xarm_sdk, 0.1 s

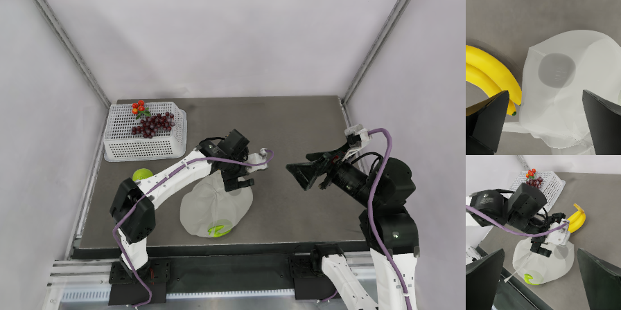R 204 -187 409, 77 63 -14, 52 -74 -43, 87. L 299 -26 131, 17 -43 -89, -99 -12 -13, 86. Camera -90 -1 969, 49 -2 -87, -3 -100 1
right.set_servo_cartesian([204.2, -187.3, 409.4, -108.1, -63.2, -34.4])
right.set_gripper_position(850)
left.set_servo_cartesian([298.6, -26.1, 131.1, -171.8, -26.3, -87.0])
left.set_gripper_position(843)

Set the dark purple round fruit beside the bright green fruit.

right.set_servo_cartesian([204.2, -187.3, 409.6, -108.1, -63.3, -34.4])
left.set_servo_cartesian([297.3, -26.2, 128.0, -172.2, -25.8, -87.1])
left.set_gripper_position(850)
